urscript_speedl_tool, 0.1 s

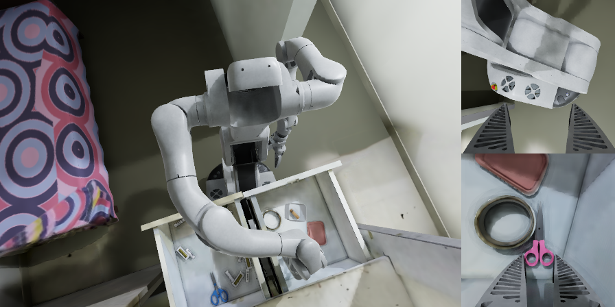R 256 1023 -250, 7 96 -26, 49 -25 -83, 54. L 249 1323 273, -9 92 -39, -43 31 84, 119. Base. Camera 1055, 0 97 23, 100 0 0

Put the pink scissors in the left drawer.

speedl(in_tool([0.000, 0.000, 0.000, 0.00, 0.00, 0.00]), a=5) # right
rq_move(214) # right
speedl(in_tool([0.000, 0.000, 0.000, 0.00, 0.00, 0.00]), a=5) # left
rq_move(3) # left
set_base([0.000, 0.000, 0.00])
